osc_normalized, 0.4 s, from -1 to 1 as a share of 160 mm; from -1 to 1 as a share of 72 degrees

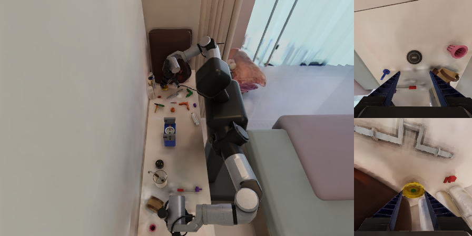R 349 -508 32, 21 -14 -97, 57 82 0, 61. L 235 487 62, 1 -6 -100, 100 -5 1, 85. Camera 231 654 1118, 1 -61 -79, -100 -1 0

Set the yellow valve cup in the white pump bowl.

[-0.044, 0.385, 0.329, -0.070, 0.082, 0.385, 0.61, -0.011, -0.659, 0.194, -0.291, -0.083, -0.006, -0.63]
